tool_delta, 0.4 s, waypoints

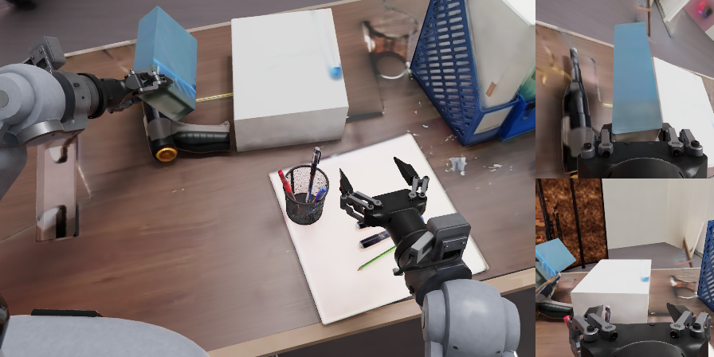R 138 641 412, -23 30 93, 97 2 23, 90. L -226 673 611, 39 65 65, 83 -56 6, 55. Camera 861, -3 85 52, 100 3 0

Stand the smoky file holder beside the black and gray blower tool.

L543405475538502532459
